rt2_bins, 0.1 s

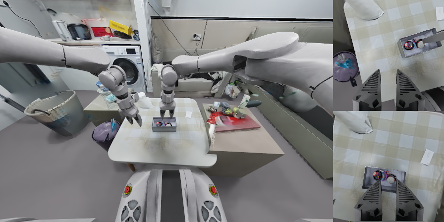R 539 22 109, 12 2 -99, 14 -99 -1, 55. L 463 228 126, 12 -3 -99, -29 -96 -1, 59. Base. Camera 45 24 603, 75 0 -66, 0 -100 0

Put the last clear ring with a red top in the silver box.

0 120 121 129 128 128 132 127 128 128 128 128 128 128 128 128 128 128
